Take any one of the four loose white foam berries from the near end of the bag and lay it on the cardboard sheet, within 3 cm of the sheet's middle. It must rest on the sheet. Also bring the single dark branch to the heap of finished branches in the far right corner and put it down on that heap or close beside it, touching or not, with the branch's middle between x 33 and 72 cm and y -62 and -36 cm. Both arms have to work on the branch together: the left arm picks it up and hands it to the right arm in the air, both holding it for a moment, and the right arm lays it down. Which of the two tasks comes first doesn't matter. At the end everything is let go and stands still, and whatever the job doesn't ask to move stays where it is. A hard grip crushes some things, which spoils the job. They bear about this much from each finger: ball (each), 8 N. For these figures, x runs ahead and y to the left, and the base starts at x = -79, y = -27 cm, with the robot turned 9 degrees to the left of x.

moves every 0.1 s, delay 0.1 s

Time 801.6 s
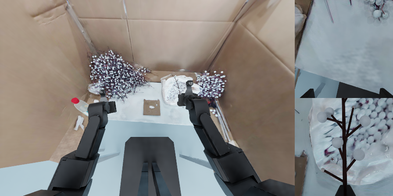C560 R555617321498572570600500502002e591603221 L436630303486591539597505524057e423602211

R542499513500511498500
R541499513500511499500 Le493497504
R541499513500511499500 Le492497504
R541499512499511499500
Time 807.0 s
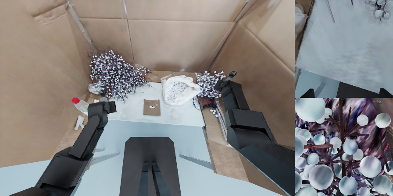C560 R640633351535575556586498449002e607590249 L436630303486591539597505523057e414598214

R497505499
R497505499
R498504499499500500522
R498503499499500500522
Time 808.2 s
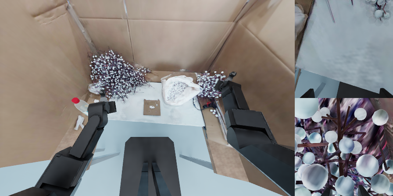C560 R640633351535575556585498448023e607590248 L436630303486591539597505523057e414598214

R494488489
R493484487
R493478488
R493473489
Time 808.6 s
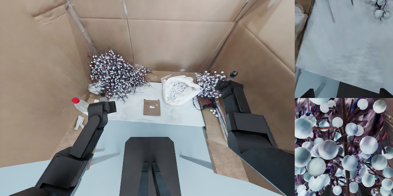C560 R636629347534577555586499448023e607591244 L436630303486591539597505523057e414598214

R493470488
R495469488
R497469488
R500475491
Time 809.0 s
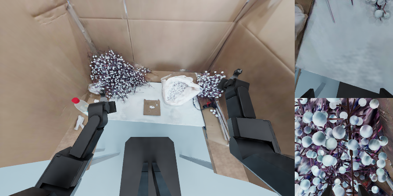C560 R632619342534577555586499449023e607592240 L436630303486591539597505523057e414598214

R500481493
R502491495
R504495497
R505498497
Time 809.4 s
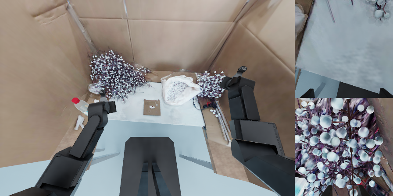C560 R631615341534576556586499449023e608592238 L436630303486591539597505523057e414598214

R505498497
R505498497
R505498497
R504499498
R502499499
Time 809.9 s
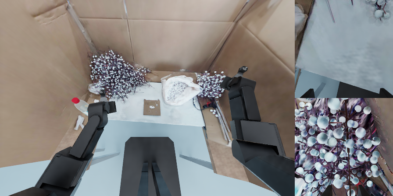C560 R632614341535575556586499449023e608592238 L436630303486591539597505523057e414598214

hold
hold
hold
hold
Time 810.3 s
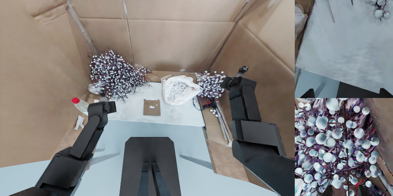C560 R632614341535575556586498449023e609591238 L436630303486591539597505523057e414598214

hold
hold
hold
hold
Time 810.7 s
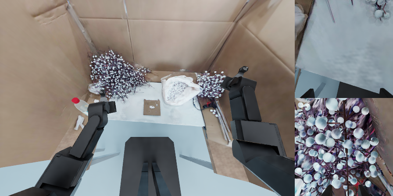C560 R632614341535575556586498449023e609591238 L436630303486591539597505523057e414598214

hold
hold
hold
hold
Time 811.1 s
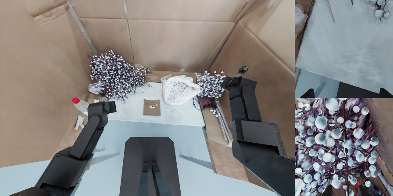C560 R632614341535575556586498449023e609591238 L436630303486591539597505523057e414598214

done
